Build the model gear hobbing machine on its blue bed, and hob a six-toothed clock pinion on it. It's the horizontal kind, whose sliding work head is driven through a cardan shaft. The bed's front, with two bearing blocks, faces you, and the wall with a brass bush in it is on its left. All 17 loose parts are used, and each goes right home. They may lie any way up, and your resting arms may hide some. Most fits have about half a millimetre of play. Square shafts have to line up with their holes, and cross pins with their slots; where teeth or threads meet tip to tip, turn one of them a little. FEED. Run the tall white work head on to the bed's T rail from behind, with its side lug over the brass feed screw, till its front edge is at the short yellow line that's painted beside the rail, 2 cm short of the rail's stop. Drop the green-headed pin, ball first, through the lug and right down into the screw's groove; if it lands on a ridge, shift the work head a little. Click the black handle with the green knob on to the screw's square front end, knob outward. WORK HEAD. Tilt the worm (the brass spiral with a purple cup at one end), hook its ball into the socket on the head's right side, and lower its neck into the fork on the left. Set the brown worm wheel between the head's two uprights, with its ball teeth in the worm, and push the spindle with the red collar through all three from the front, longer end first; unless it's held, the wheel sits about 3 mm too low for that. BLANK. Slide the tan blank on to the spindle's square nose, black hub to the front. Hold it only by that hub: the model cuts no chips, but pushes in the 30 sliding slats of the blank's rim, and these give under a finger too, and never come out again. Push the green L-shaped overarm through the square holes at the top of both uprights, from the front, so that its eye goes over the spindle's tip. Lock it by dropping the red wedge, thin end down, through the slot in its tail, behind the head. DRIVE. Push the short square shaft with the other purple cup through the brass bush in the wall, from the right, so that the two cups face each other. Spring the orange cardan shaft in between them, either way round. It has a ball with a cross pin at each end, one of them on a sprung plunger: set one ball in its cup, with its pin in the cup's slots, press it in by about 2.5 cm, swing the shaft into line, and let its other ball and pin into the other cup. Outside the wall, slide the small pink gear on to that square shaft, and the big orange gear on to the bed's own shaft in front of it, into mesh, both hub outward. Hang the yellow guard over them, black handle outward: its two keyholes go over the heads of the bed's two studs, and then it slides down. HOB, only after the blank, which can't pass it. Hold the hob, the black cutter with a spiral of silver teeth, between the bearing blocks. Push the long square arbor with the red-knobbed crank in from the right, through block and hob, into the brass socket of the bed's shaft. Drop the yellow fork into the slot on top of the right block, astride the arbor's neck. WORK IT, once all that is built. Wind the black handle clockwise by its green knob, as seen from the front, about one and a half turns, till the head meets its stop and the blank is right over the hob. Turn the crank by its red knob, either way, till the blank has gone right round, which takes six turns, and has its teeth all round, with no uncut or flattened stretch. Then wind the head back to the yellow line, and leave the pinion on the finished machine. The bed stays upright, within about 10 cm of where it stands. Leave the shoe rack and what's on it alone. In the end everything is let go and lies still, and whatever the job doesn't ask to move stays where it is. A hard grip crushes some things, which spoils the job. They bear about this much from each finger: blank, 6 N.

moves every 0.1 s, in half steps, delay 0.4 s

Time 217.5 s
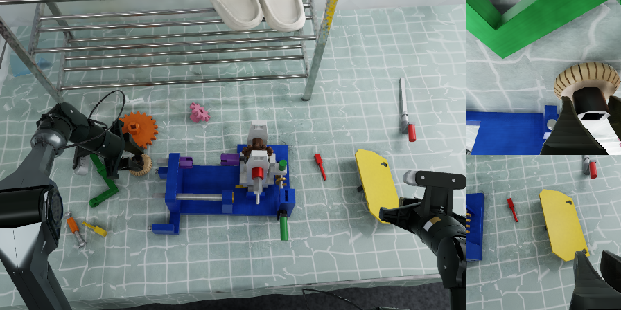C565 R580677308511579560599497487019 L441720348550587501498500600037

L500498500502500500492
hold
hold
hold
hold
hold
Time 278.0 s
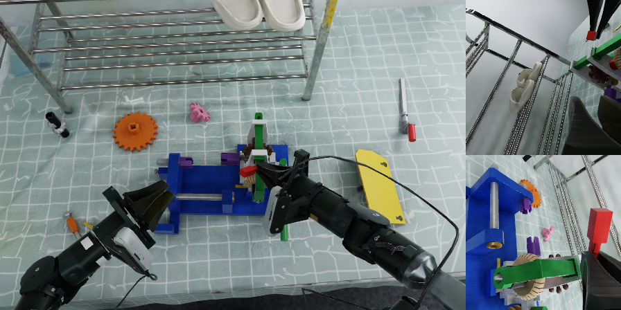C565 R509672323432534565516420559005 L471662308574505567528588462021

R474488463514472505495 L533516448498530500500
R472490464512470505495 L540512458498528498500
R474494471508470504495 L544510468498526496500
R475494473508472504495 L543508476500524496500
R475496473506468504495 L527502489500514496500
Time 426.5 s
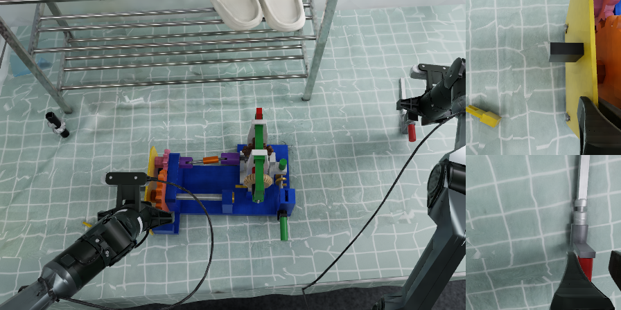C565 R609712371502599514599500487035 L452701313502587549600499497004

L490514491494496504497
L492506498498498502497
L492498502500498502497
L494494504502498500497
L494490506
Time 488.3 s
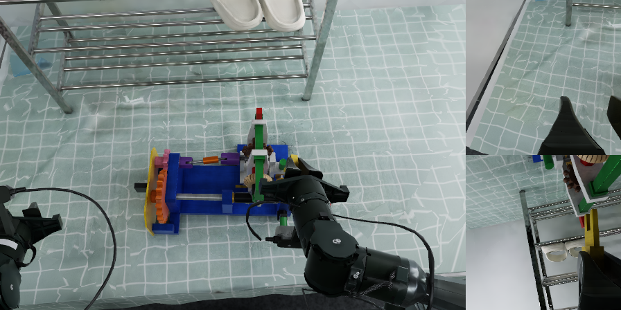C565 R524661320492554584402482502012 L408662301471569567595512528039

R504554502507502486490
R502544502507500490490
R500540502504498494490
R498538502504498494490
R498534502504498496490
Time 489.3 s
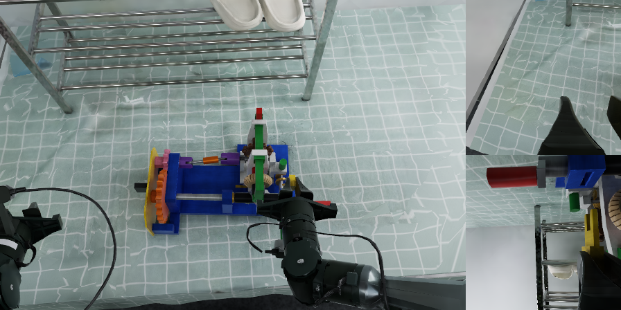C565 R527683320501552585400497503012 L408662301471569567595512528039

R498518502502500496490
R496512502
R496506502
R496500502
R496500502
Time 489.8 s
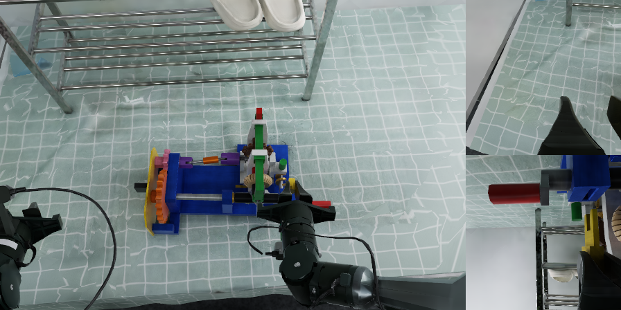C565 R527687320502551586400498503012 L408662301471569567595512528039

R496500502
hold
hold
hold
hold
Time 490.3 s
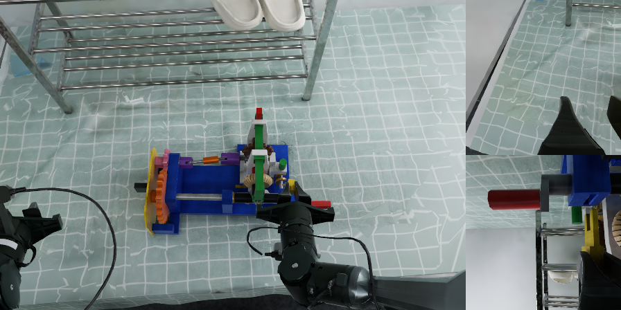C565 R527688320502551586400499503012 L408662301471569567595512528039

hold
R504504502
R508506504502502500490
R506512504
R502516504
R500514504
R500514502
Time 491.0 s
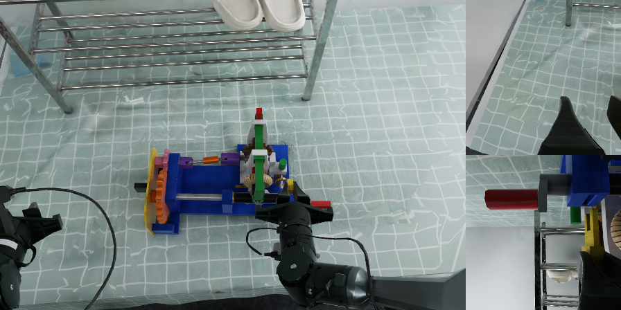C565 R527689320502550586400499503012 L408662301471569567595512528039

R500516502
R500516502
R500514502
R502514500
R504514500
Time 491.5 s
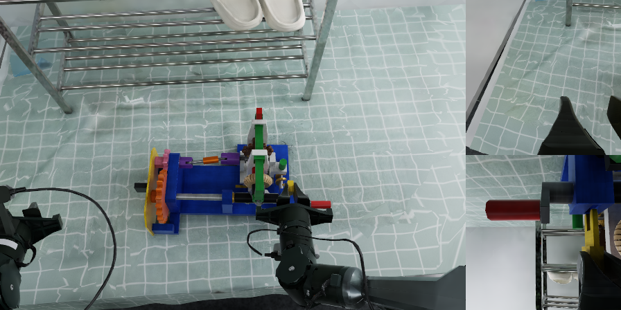C565 R527691320502550587400500503012 L408662301471569567595512528039

R504514500
R504516502
R504518502
R504518502
R504518500
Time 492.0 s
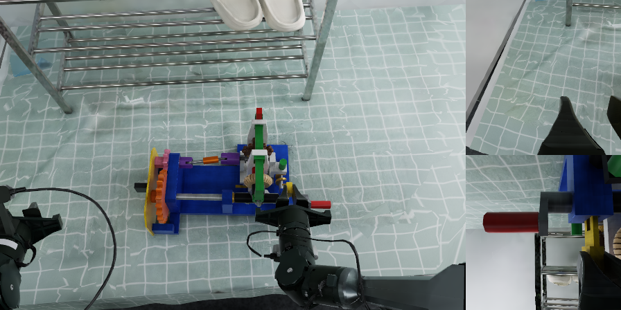C565 R527694320502550587400499503012 L408662301471569567595512528039

R504518502
R504520502
R504516502
R504514502
R506514498496502500490
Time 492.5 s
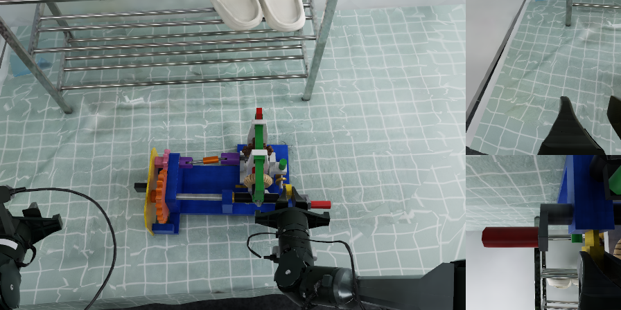C565 R527697320502550587400499503012 L408662301471569567595512528039

R508516496494504500490
R508514496494504500490
R508514496494504500490
R508512496494504500490
R508508498496504502490
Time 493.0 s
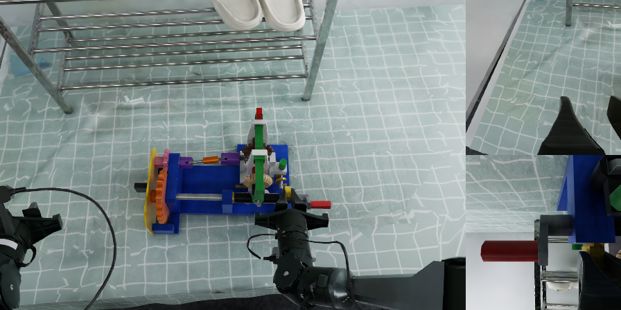C565 R527699320502550587400499502012 L408662301471569567595512528039

R506502500498504502490
R506496502500504502490
R506492504502504502490
R506488506
R504494504
R502500502500500500490
R502500500
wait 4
R500500500500500500518
R498500498500500500518
R498500498500500500513
hold
hold
hold
R503484476498504502500
R507466450496510506500
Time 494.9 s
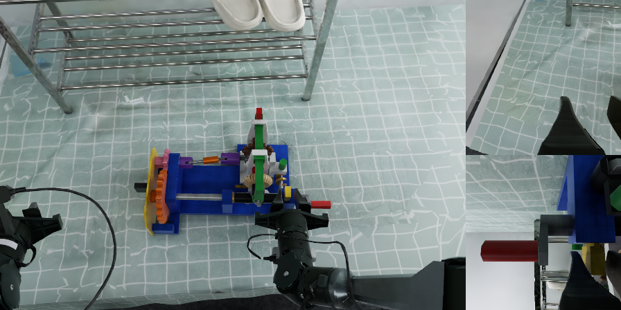C565 R527699320502550587400499502028 L408662301471569567595512528039

R509464452496512506500
R517466473493522514500
R523472491489532519500
R524474497485538525500
R524476499484540529500
R522476499484540531500
R520476499484540533500
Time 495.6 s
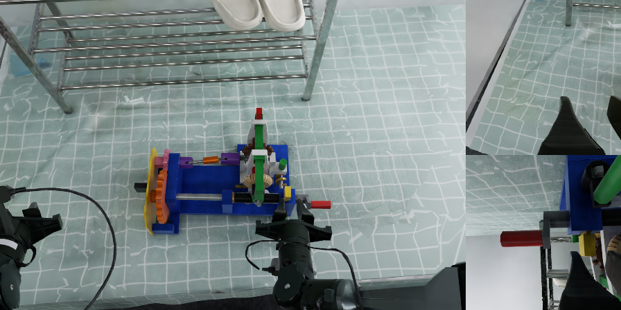C565 R528695313506552585401495510028 L408662301471569567595512528039

R518478497484538533500
R518482497484538533500
R520486495484540533500
R520488495486540533500
R520490493486542533500 L518502509496516504500
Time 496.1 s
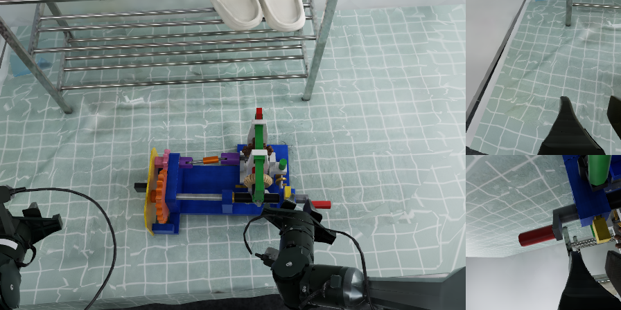C565 R531692313516563576409480536028 L408662301471569567595512528039

R520492493486542531500 L535502516489530509500
R518492493488542531500 L547504521487542513500
R518494493488542531500 L551504519485544515500
R517494491490542532500 L549504517487544517500
R517494491490542532500 L551504515487542517500
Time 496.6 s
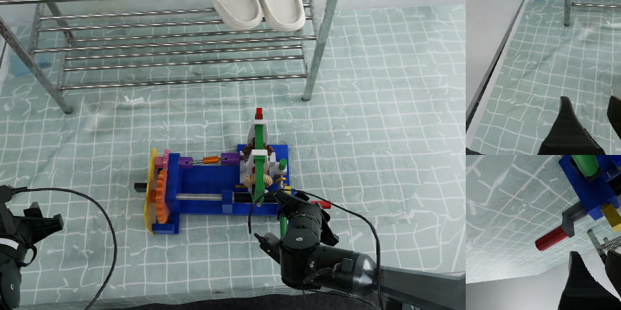C565 R536691313522573564427469561028 L409662301474569567596513524039

R515494491490542532500 L551504513489542517500
R515496491490544530500 L552504511489542517500
R513496491492544530500 L552502509491542518500
R511496491492544530500 L554502507491544520500
R509494490494544530500 L556502505491544520500
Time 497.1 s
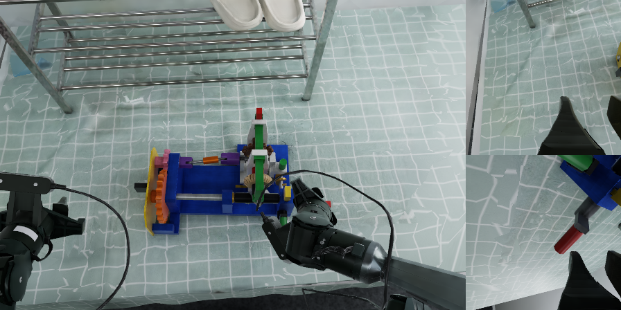C565 R540691311525582551454464581028 L420663305488573567597524492039

R509494490494544530500 L556502503493544520500
R507494490495544528500 L556502501495542520500
R506494492495544528500 L556502499495542520500
R502492494494544530500 L556500497497542520500
R500492494496544530500 L554500497497542520500
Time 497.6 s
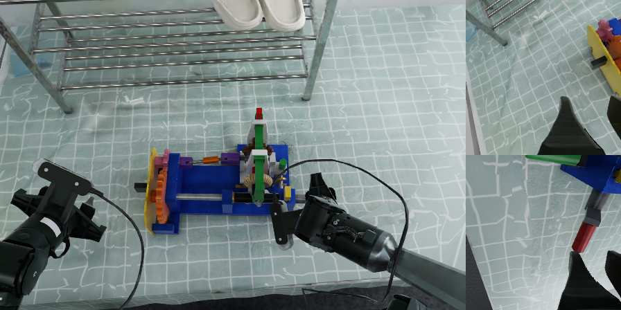C565 R544693310525589539486464592028 L432663307500577564586533461039

R498490494496544530500 L554500497497544522500
R498490496497544528500 L554502497499544522500
R498490496497544528500 L556502497499544522492
R498490496497544528500 L556502495501542522492
R496490498497546526500 L556502495501542522500
